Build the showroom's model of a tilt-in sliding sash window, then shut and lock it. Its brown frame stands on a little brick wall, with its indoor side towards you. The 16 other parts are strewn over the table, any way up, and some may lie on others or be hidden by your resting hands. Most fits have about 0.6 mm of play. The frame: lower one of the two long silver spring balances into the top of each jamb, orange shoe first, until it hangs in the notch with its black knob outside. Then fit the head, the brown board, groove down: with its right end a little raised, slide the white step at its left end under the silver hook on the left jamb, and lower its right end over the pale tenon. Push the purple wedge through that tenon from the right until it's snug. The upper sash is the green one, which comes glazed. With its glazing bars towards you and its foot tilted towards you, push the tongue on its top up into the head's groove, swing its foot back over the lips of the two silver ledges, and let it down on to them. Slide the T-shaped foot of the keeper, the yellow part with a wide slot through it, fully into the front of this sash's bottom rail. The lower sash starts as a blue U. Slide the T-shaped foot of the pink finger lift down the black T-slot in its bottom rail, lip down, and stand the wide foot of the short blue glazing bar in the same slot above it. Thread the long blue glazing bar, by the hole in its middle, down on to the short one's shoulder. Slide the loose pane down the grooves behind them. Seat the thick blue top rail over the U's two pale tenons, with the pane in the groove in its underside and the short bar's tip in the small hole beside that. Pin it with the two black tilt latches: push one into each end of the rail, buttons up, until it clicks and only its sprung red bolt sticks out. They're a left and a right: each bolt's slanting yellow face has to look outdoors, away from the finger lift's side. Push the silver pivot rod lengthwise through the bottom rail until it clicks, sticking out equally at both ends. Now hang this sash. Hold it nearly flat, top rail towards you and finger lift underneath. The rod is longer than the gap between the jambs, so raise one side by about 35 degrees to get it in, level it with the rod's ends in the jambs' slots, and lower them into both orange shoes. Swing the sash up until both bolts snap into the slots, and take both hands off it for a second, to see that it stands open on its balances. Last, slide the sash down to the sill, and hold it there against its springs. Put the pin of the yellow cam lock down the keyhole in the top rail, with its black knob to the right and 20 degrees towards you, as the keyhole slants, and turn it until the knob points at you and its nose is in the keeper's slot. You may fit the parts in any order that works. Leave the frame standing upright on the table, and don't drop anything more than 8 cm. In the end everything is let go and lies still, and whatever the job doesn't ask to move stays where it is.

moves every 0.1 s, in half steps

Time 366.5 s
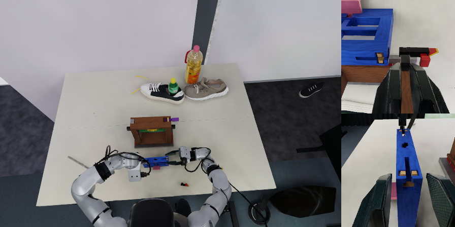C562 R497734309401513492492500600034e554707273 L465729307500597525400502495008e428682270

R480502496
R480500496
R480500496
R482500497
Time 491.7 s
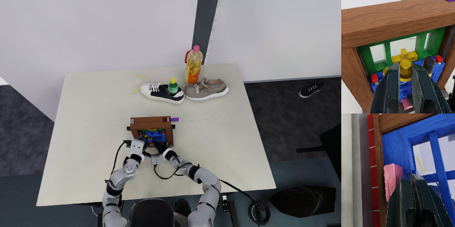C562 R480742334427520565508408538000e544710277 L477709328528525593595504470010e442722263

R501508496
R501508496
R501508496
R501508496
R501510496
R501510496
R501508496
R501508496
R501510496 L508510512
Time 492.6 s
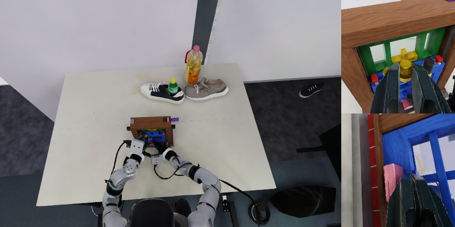C562 R480742334427520565508408538000e544710277 L477709328528525593595504470010e442722263

R501508498 L516518526
R501510496 L519524533
R501510496 L518522531
R501508496 L514518525498500499490
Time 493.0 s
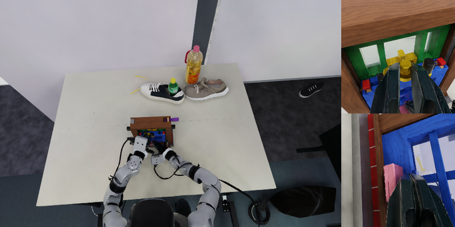C562 R480742334427520565508408538000e544710277 L480713333528525593595504470010e444721264

R501508498 L509510516
R501508498 L507506514
R501510496 L508506512
R501510496 L510506513
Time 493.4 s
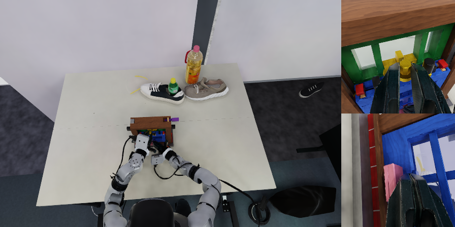C562 R480742334427520565508408538000e544710277 L481715336528526592595503470010e445721265

R501508498 L507506514
R501508498 L507506514
R501510496 L508506512
R501508496 L505502509
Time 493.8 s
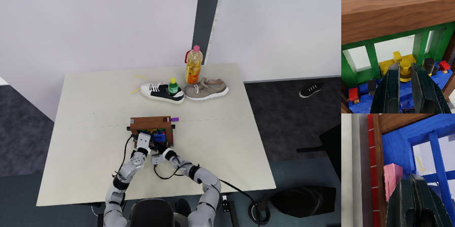C562 R480742334427520565508408538000e544710277 L482717338528527592595503470010e446721265

R501508498 L502498505
R501510496 L501496503
R501508496 L502496501
R501508498
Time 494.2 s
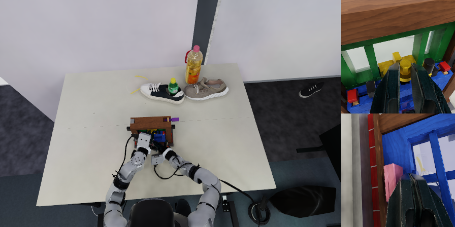C562 R480742334427520565508408538000e544710277 L483717338528526592595503470010e446721265

R501508496
R501508496
R501508496
R501510496
R501508498
R501508496
R501510496
R501508496
R501508496 L497504501
R501508496 L497506501498502499490
R501508496 L496506500
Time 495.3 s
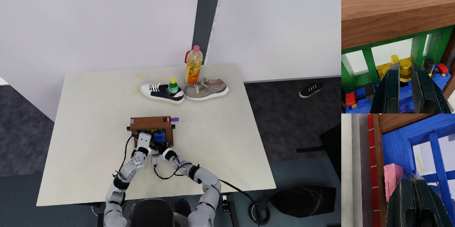C562 R480742334427520565508408538000e544710277 L483716338529525592595503469010e446721266

R501510496 L494508500
R501510496 L496506499
R501508498 L496506499
R501508496 L496506499
R501508496 L496506499
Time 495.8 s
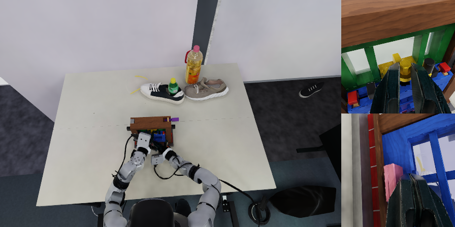C562 R480742334427520565508408538000e544710277 L482717338528526592595504470010e445721265

R501508496 L498504499
R501508496
R501510496
R501510496
R501508498
R501508498
R501508496
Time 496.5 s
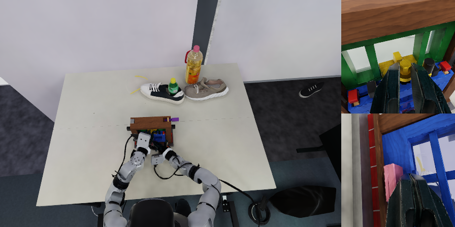C562 R480742334427520565508408538000e544710277 L482717338529526592595503470010e445721265

R501510496
R501508496
R501508498 L500502500
R501508498 L500504500
R503508497 L500504500
R501510496 L500504500
R501508496
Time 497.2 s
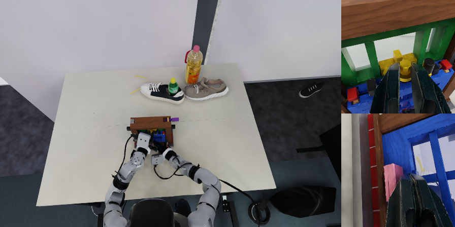C562 R480742334427520565508408538000e544710277 L482718338529527592595502470010e445721265

R501508498 L502504501
R501508498
R501508496 L499504502500500500490
R501510496 L499504502
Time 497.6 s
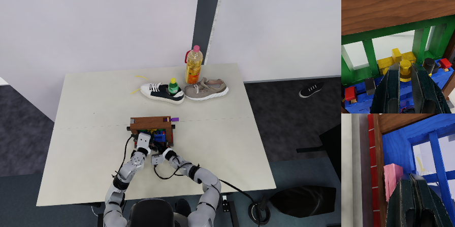C562 R480742334427520565508408538000e544710277 L482718338529527592595502469010e445721265

R501510496 L497504501
R501508498 L497506501
R501510496 L497508501
R501508496 L500510500
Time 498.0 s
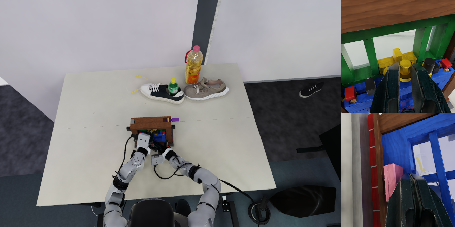C562 R480742334427520565508408538000e544710277 L482719338529526592595501469010e445722264

R501508498 L500512500
R501510496 L500514500
R501510496 L500516500
R501508498 L500512500
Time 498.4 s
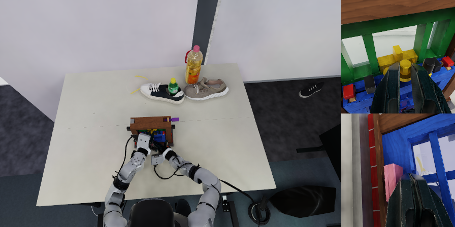C562 R480742334427520565508408538000e544710277 L482720338529526592595501469010e445722264

R501508498 L500508500
R501508498 L499506497
R501508496 L499506497
R501510496 L501504498
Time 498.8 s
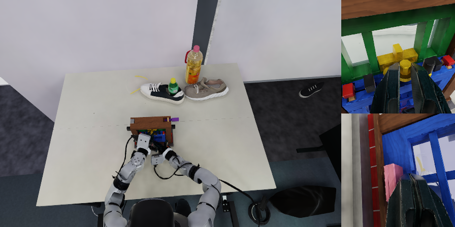C562 R480742334427520565508408538000e544710277 L482720338529526592595501469010e445722264

R501510496 L500504500
R501508498 L500504500
R501508498 L500504500
R501508496
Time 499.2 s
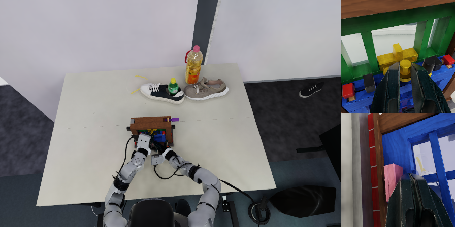C562 R480742334427520565508408538000e544710277 L482721338529526592595502469010e445722264

R501508496
R501508498
R501510498
R501510496
R501508496
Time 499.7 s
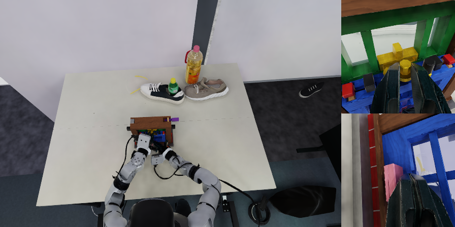C562 R480742334427520565508408538000e544710277 L482721338529526592595502469010e445722264

R501508498
R501508496 L500502500
R501508496 L500502500
R501508496 L500502500501500498514
R501510498 L500502500501500498506
R501508498
R503508497
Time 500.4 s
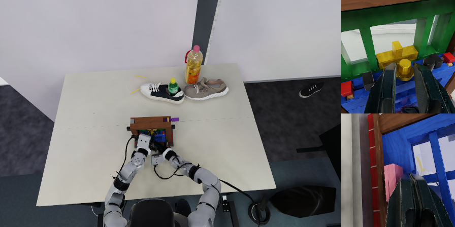C562 R480742334427520565508408538000e544710277 L482721338529526592595502469017e445722263

R501508496
R501508496
R501510496
R501508498 L496498490
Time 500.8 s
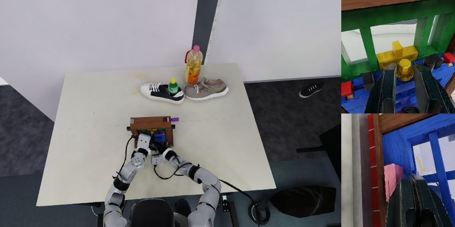C562 R480742334427520565508408538000e544710277 L482721338529526592595502469016e445722263

R501508498 L493494480
R503508497 L503490477
R501508496 L512488481
R501508498 L516486487
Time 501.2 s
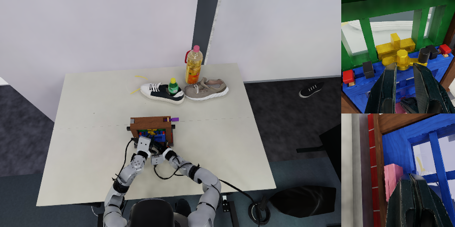C562 R480742334427520565508408538000e544710277 L482722335528527592595503470016e445724262

R501508498 L517484490
R503510499 L518486492
R501508498 L520486493
R501508496 L520486493
